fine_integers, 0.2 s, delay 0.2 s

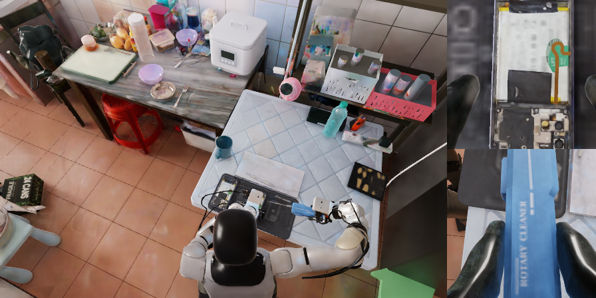R 208 -300 147, 31 55 -78, 94 -29 17, 35. L 273 -80 52, 51 -22 -83, -41 -91 0, 82. Camera -160 27 1158, 55 1 -83, -1 -100 -2
20829,-29995,14745,-21618,-16908,-8957,3502,27265,-7982,5212,28344,-6132,8576,8223

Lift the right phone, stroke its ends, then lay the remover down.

20818,-30007,14734,-21631,-16894,-8962,1544,27254,-7889,4817,28340,-6193,8586,8257
